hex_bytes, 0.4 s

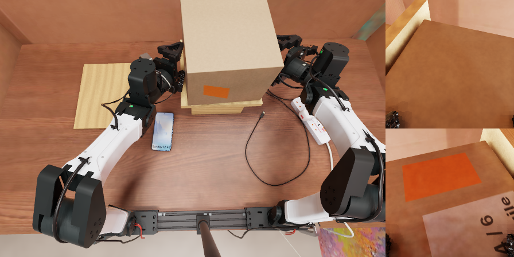R 224 536 431, -66 22 72, 1 96 -28, 93. L -35 540 406, 51 24 83, -2 -96 29, 93. Camera 784, 0 95 32, 100 0 0

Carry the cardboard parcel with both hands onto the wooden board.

61C6368CC7F780C80500083E9DA6D5817807802000
